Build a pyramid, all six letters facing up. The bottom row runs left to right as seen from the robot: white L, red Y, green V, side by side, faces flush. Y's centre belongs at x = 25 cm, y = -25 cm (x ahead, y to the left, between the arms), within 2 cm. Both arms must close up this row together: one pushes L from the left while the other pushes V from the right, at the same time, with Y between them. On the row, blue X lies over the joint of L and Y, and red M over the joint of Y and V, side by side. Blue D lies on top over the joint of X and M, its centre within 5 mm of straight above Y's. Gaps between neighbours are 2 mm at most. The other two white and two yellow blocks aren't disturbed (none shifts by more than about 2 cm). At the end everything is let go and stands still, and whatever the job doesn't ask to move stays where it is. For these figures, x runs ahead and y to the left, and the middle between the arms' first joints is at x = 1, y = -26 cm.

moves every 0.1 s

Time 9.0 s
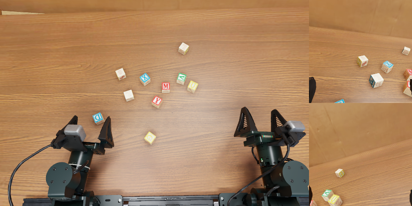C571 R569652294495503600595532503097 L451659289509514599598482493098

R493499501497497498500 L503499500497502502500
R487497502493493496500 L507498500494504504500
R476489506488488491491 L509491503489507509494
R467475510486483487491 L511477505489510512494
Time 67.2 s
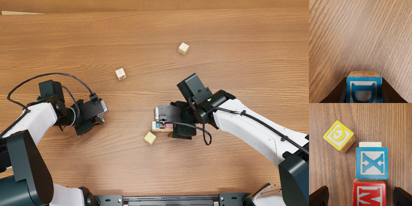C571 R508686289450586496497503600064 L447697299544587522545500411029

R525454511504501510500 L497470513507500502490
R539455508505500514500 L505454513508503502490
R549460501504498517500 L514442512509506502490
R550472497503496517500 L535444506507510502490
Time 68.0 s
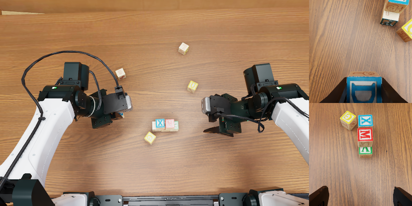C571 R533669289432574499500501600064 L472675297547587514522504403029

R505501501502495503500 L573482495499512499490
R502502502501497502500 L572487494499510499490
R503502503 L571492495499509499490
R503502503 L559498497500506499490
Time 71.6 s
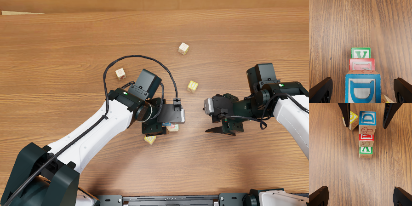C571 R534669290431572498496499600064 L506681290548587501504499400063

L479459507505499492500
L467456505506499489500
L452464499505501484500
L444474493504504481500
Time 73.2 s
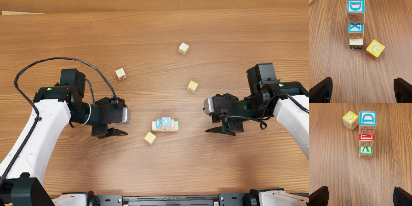C571 R534669290431572498496499600064 L476670288568573503504500400063

L501498502
L500498501
hold
hold
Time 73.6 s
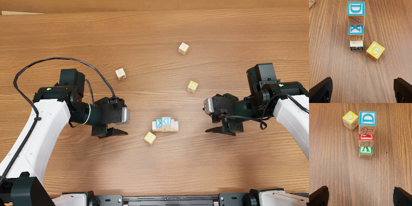C571 R534669290431572498496499600064 L476670288569572503504500400063

hold
hold
L508508499499501502460
L516516498497501503460
L526531498496501505468
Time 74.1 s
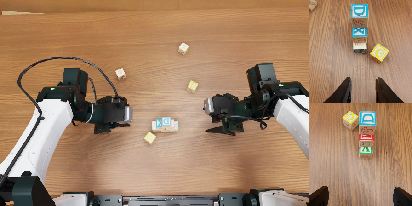C571 R534669290431572498496499600064 L479671290569572504502504400021

L532544496493499507485
L530550494492497509493
L526550493491495510500
L520537494493495508500
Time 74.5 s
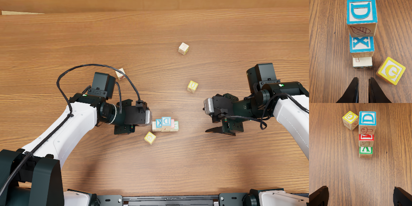C571 R534669290431572498496499600064 L490684291566575502500503400010

L517526496495495507500
L512514499497495505500
L508509499497495503500
L503508497497496503500
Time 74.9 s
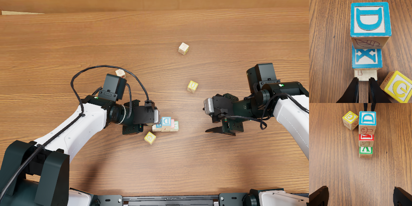C571 R534669290431572498496499600064 L495687292565576504504502400010

L501508495497497503500
L500508494498499503500
L500508495498499503500
L500508495499500503500
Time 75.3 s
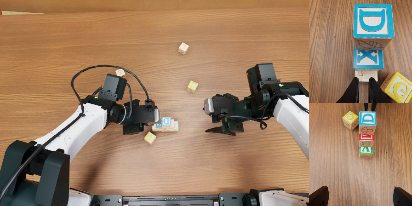C571 R534669290431572498496499600064 L495687292565576504505501400010

L500508495499500503500
L500507495499500503500
L499504497
L499502499
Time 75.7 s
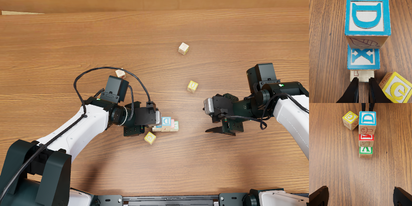C571 R534669290431572498496499600064 L495689291563578503505500400010

hold
hold
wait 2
L502500500
L504500500
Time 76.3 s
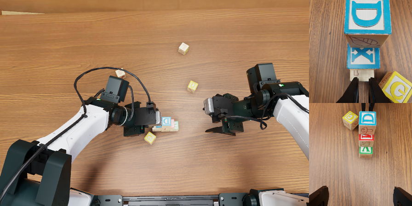C571 R534669290431572498496499600064 L495689291563578503505500400010

L505500500
L505500500
L504500500
L503500501500499499500
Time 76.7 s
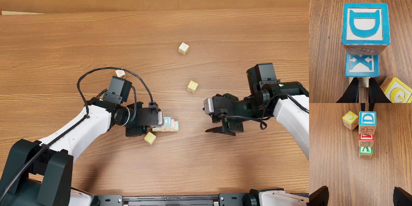C571 R534669290431572498496499600064 L497689291563578503505500400010

hold
hold
hold
hold
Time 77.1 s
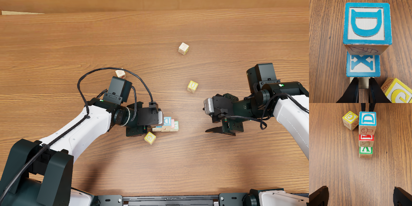C571 R534669290431572498496499600064 L497689291563578504505500400010

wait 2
L496493502501499498500
L491488504502499497500
L490480508504499497500
L492472513507499496500
L489461513508500496500
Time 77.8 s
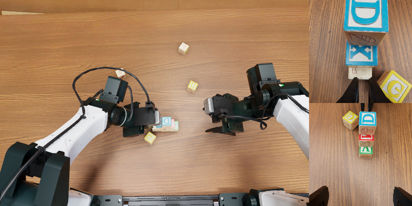C571 R534669290431572498496499600064 L494687290562578503507498400010

L485453512508501495500
L476445510509501494540
L470441507511502492540
L467450504511503492529
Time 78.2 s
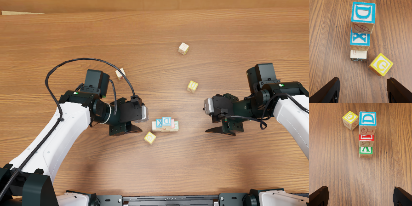C571 R534669290431572498496499600064 L484675289564576503510496401052

L469460502511504493511
L477479500508505495505
L484491499507506496500
L492492502507505497500
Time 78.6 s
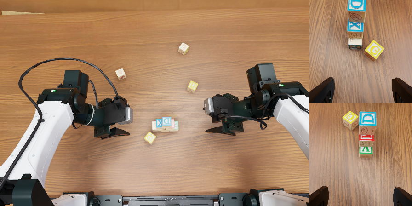C571 R534669290431572498496499600064 L477672287567574503507497400059

L496493503505503497500
L499492504504502498500
L499493504503501498500
L499493504502500498500
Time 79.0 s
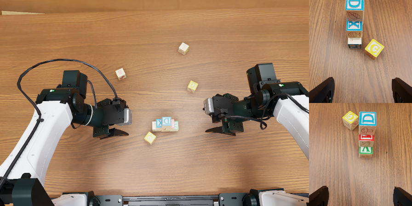C571 R534669290431572498496499600064 L477672287567574502505499400059

L499492504502500498500
L499493505502500498500
L499494505503500498500
L500496503
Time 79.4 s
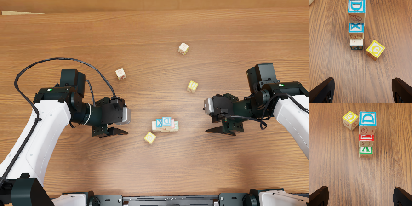C571 R534669290431572498496499600064 L476670288568573503505500400059

L500498501
hold
hold
hold
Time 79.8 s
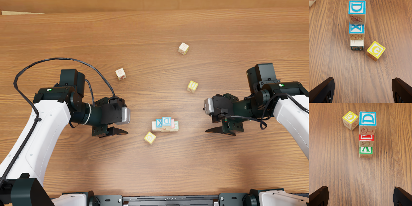C571 R534669290431572498496499600064 L476670288569573504505500400059

hold
hold
hold
hold
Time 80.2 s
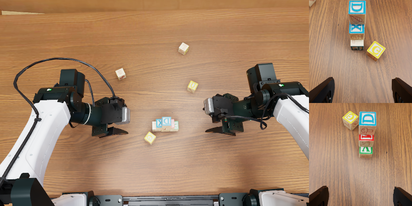C571 R534669290431572498496499600064 L476670288569573504505500400059

hold
hold
hold
hold
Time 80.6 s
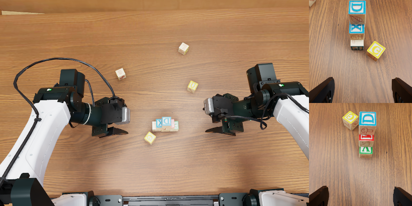C571 R534669290431572498496499600064 L476670288569573504505500400059

hold
hold
hold
hold
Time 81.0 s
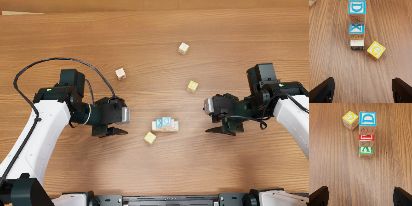C571 R534669290431572498496499600064 L476670288569573504505500400059

done
